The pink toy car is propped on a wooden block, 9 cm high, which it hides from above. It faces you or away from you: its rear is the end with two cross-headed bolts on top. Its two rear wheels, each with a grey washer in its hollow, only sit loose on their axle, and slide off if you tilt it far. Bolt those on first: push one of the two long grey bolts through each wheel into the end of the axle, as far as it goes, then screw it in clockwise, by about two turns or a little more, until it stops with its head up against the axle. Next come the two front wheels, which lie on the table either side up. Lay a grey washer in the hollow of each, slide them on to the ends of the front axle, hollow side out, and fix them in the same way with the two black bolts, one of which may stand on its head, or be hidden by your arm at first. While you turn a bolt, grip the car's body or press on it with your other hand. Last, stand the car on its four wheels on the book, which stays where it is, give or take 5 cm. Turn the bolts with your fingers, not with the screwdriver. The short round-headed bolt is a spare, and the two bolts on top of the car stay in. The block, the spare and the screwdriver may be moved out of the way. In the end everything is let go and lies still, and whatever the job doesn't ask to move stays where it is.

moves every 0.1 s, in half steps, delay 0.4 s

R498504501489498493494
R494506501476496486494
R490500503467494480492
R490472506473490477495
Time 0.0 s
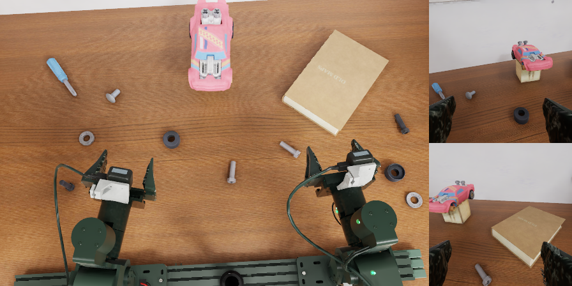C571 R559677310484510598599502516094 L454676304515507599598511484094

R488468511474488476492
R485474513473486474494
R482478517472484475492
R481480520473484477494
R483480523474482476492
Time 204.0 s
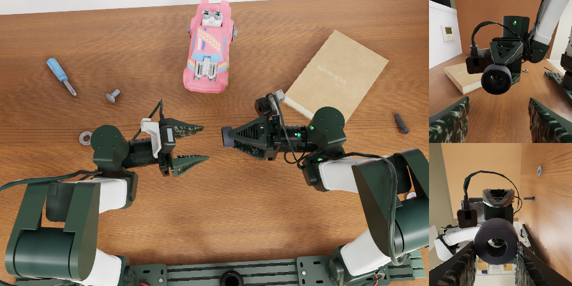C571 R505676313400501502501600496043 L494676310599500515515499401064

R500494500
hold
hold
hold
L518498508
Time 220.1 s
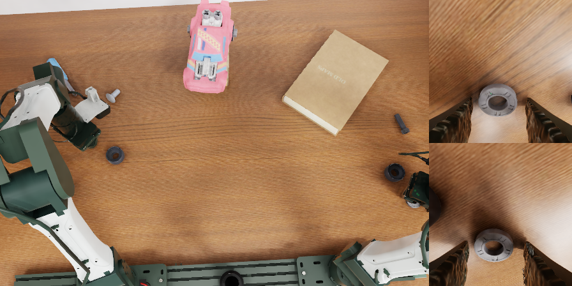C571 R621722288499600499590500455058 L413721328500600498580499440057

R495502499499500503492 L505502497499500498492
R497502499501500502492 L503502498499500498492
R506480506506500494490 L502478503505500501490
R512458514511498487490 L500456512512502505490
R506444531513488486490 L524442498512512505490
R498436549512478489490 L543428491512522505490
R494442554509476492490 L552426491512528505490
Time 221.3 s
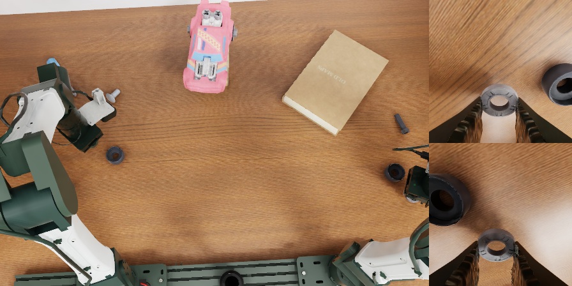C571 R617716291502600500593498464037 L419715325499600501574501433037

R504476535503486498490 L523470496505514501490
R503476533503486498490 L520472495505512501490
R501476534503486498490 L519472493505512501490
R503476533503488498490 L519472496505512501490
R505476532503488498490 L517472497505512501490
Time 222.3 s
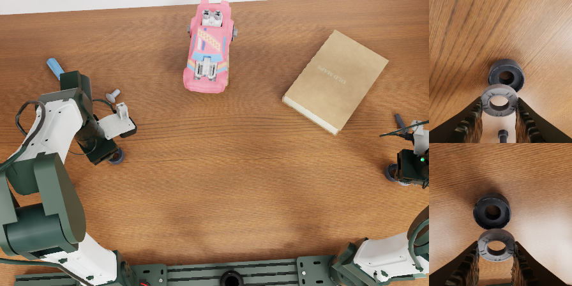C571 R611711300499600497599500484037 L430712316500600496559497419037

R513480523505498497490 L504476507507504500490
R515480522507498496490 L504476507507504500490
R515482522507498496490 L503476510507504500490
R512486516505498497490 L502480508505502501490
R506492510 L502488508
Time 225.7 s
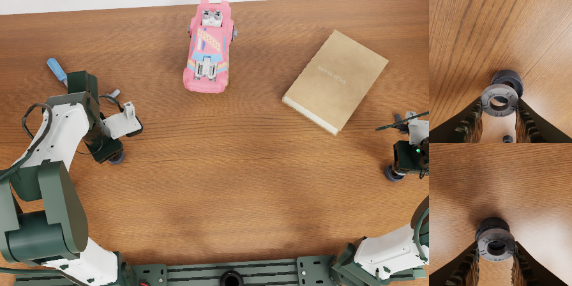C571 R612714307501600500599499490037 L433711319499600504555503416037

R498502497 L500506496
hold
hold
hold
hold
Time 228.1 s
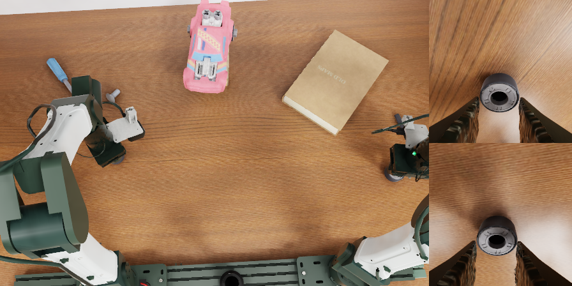C571 R610716305500600498599500489043 L433715317500600499555499417044

R505480504502500499518 L499486503503500501517
R507478508503500498514 L500486500503500501515
R508480509505500497507 L499486503503500501507
R508482509 L499486503
R507482508 L498488504
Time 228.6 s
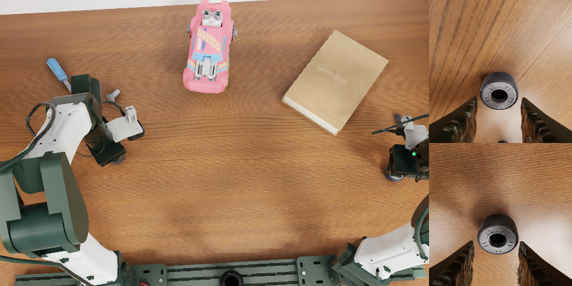C571 R610716304499600497599501489051 L433714317500600498555498417051

R507482508 L499488503
R507482508 L499490503
R507484508 L499490503
R504488507 L499490503
R502494503 L499492503
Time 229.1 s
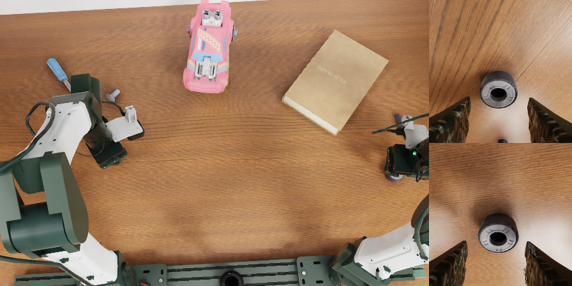C571 R610716305499600497599501489061 L433714316500600497555498417062

L498496501
hold
hold
hold
R499510498
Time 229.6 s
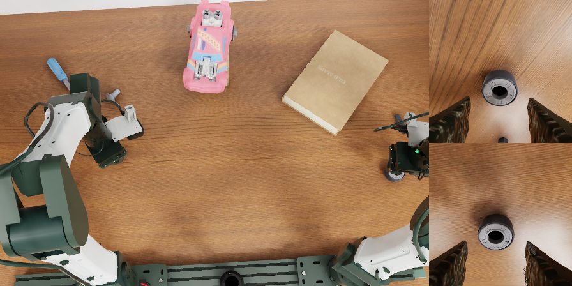C571 R611714306500600499599500489061 L433713317500600499555499417062

R499522498
R496532493
R491542489
R485540478492500507500
R484536477491500508500
R484532479491500508500 L500478507508500502500
R484532479491500508500 L499458514515500503500
R484532479491500508500 L501440534521496504500
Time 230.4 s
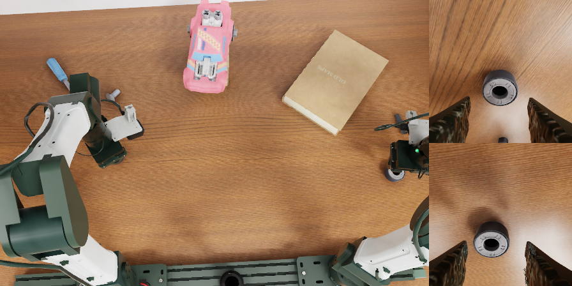C571 R612714308503600503599497489061 L433713317500600499555499417062

R484532479491500508500 L506436547521490504500
R487526482492500507500 L510436557519486505500
R492514491 L510458538511490503500
R498506497 L511458540511486503500
L514454545511484503500
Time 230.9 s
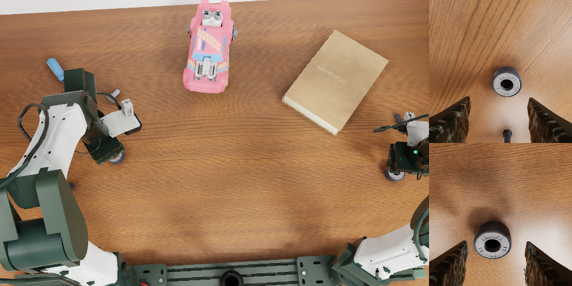C571 R611716307502600501599499489061 L433706320499600507556507417062

L521444560515482503500
L515462547511484503500
L518470543507482500500
L523472544507480500500
L529462557512478500500
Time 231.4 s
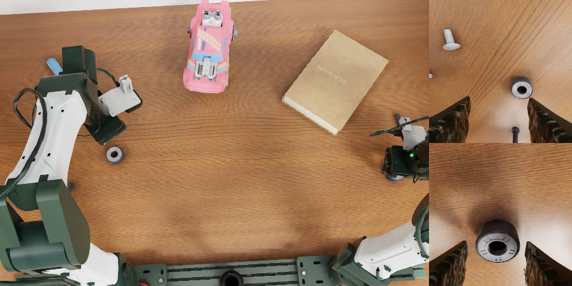C571 R610718305499600498599500490061 L437692331497598520562517424062

L522476543507480500500
R500500500500500500473 L524482546508478498507
R500500500500500500473 L530486552509476495507
R500500500500500500486 L540480562513476495500
R500500500500500500492 L531490546510480497500
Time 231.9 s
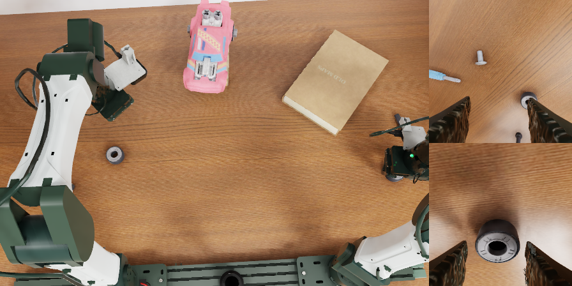C571 R610718305499600498599501490061 L441681340496595530569524431062

R500500500500500500492 L534494547509478495506
R500500500500500500492 L540496558512474493506
L549494569516472491500
L536504551510478494500
L536506551511478491507
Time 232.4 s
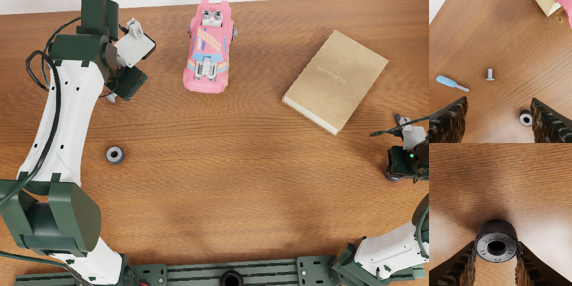C571 R610718305499600498599501490043 L448673349496592539577528442070

L544504556515476489507
L556500565517476486500
L566506561518474483506
L567514563517472481506
L563520556515474482500
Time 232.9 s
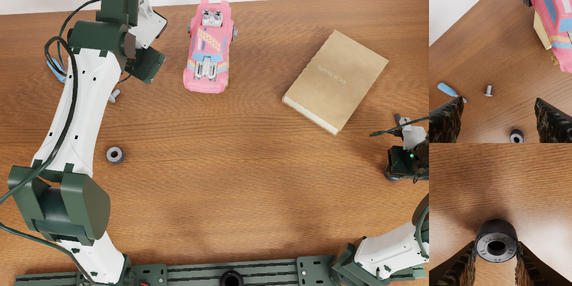C571 R610718305499600498599501490043 L457669359496588548585528455078

R503486505505500497490 L564530555514474480507
R506472510509500492490 L567538552515474478507
R508462514515500489490 L565542548513476479500
R495448528523494491490 L569552539512476477500
R480442542529488495490 L568564534509476476500
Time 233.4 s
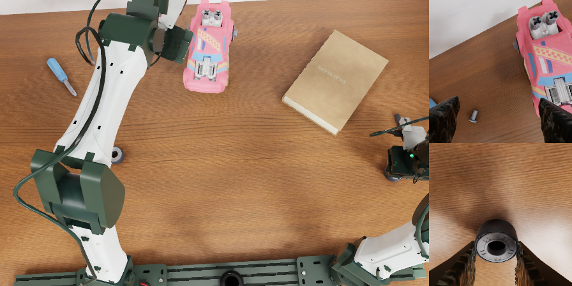C571 R610718305499600498599501490043 L471666370501580561593522470087

R469444546530486499490 L564576528505478476500
R447450549531478505490 L558590517500480479500
R432456553534472511490 L552592514498480480500
R439464542528476509490 L536582507495484487500
R433464543529474514490 L517570502493488495500
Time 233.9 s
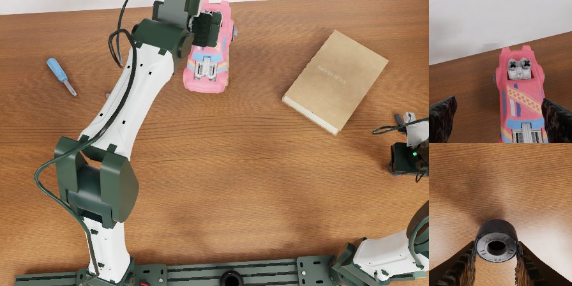C571 R610713308502600508600498491043 L486665380508567574598508483091

R427464545530472515490 L502562499491490501500
R435468540526474513490 L496558500491492505500
R431466540527472515490 L497558499491494505500
R424466544530470515490 L497558499491496508500
R436468537524474514490 L499558498491496508500
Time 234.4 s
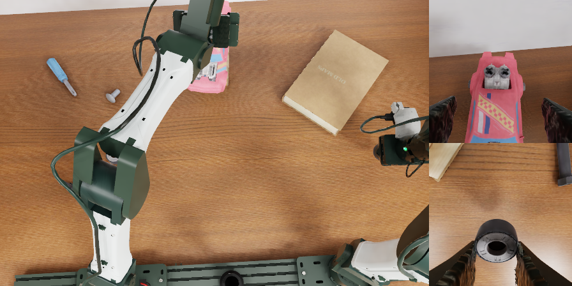C571 R600708316494597524600505505043 L495670383511563577599495490091

R430468538525472516490 L499552498492498507500
R426466543528470516490 L501532497495498503500
R433470536524474514490 L500510500
R429472534523472517490 L501496502
R424474540527468519490 L501496502
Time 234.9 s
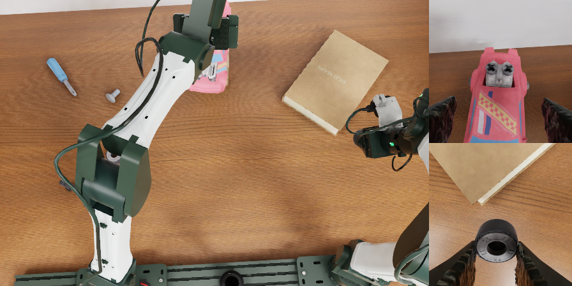C571 R588705323481591536597512523043 L495674383508565576600497492091

R433478532521472516490 L501496502
R425484527518470520490 L501496502
R420486533521468520490 L501496502
R432486526517472518490 L501496502
R424486521515470519490 L501496502
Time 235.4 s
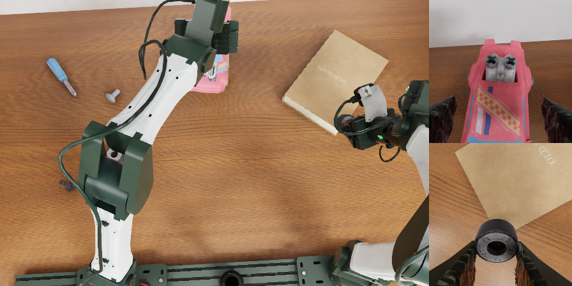C571 R577701332467582546590514541043 L495678382507566575600498493091

R417482525521466520490 L501496502
R430484519517472518490 L501496502
R426482515516470521490 L501496502
R418478522521466520490 L501496502
R430482515514472517490 L501496502
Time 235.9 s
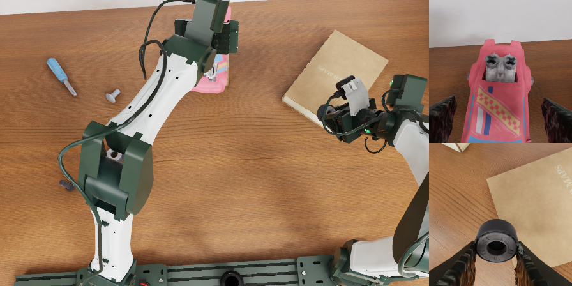C571 R565700338451573548580516557043 L495678382507566575600498493091

R429480518515468519490 L503496501
R425472530522466522490 L501496502
R408468541528458525490 L501496502
R403462544529456527490 L501496502
R404464546529456527490 L501496502
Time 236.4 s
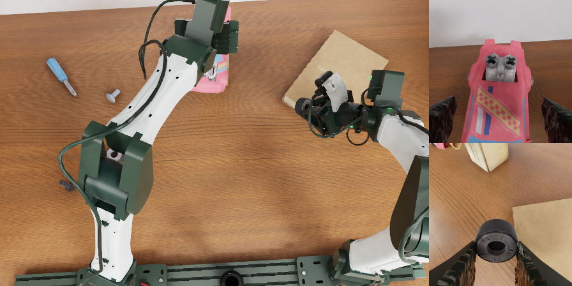C571 R552700342435562545566517573043 L495678382507566575600498493091

R408470544528456528490 L501496502
R432472530521468520490 L503496501
R439474522518470520490 L501496502
R443472521520472519490
R441476522520472519490
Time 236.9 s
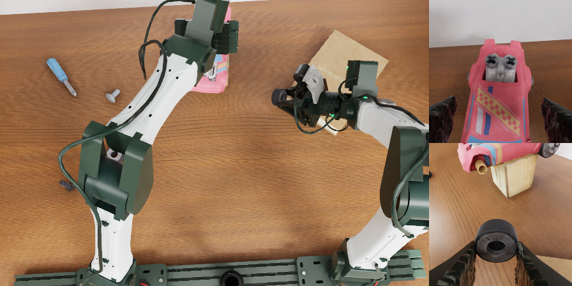C571 R535700350417545534544512589043 L495678382507566575600498493091

R449480516515476514490
R456478512512480514490
R461478513514482513490
R465478511511484512490
R466482508510484510490
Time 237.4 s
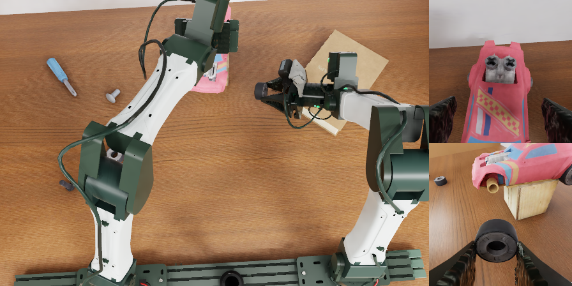C571 R527700353410535525530509595043 L495677383507566575600497493091

R468480509509484508490
R468480509511484507490
R469480511511486507490
R474482508508490507490
R481482507506492506490
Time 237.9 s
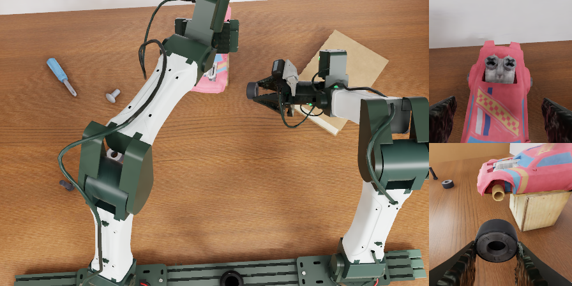C571 R522701354406529519522506597043 L495677383507566575600497493091

R485480506505494504490
R485480506505494504490
R485480506505494504490
R485480506505494504490
R489486504
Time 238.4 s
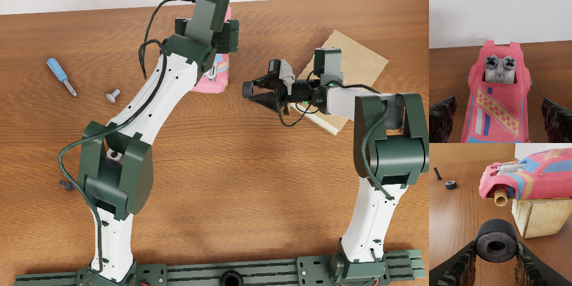C571 R520701354405526516518503598043 L495677383507566575600497493091

R492492502
R497496502
hold
hold
hold
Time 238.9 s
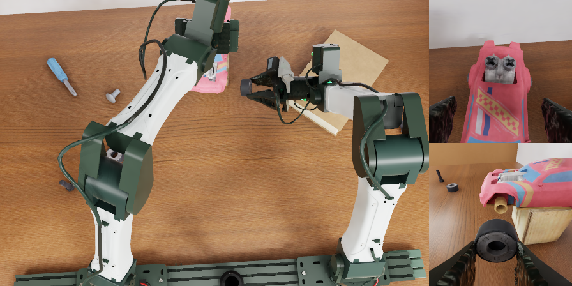C571 R518699355404524514515501599043 L495677383507566575600497493091

hold
L500514496498504501500
L498526492495508503500
L497542490493508504500
L496558489488508507500
L493556488489506509500
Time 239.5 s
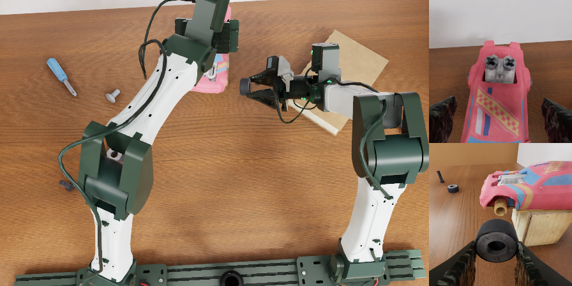C571 R518698355404524514515501599043 L495677383507566575600497493091

L493558488489506509500
L492554486489504509500
L493550488491504508500
L490548487491502508500
L490546487490502506500
